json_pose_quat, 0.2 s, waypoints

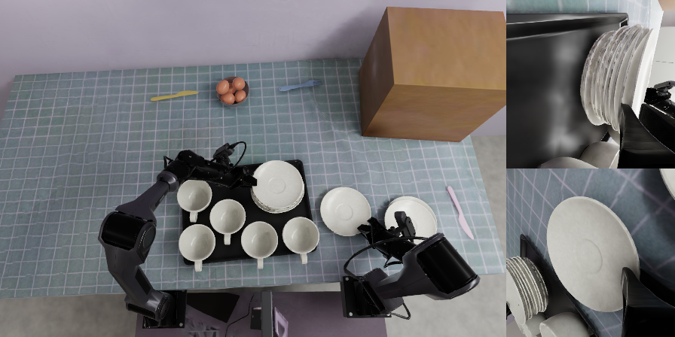R 175 -320 24, 53 38 -76, -63 -43 -65, 6. L 322 10 92, -8 -80 -60, -5 -60 80, 14. Camera -7 5 1033, 37 0 -93, -5 -100 -2
{"right": {"position": [0.175, -0.320, 0.024], "rotation": [0.309, -0.830, 0.437, -0.158], "gripper": 0.006}, "left": {"position": [0.322, 0.010, 0.092], "rotation": [0.447, 0.893, -0.041, -0.022], "gripper": 0.014}}

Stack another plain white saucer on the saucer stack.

{"right": {"gripper": 0.000}, "left": {"position": [0.324, 0.015, 0.089], "rotation": [0.374, 0.927, -0.038, -0.012], "gripper": 0.013}}
